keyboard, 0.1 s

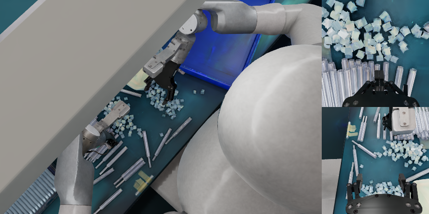R -14 894 237, -41 66 -63, -76 14 64, 69. L -180 1025 116, 13 98 16, 77 0 -64, 0. Camera 1050, 0 98 21, 100 0 0

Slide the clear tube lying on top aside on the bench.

R> a4 f3 s4 L> a6 s8
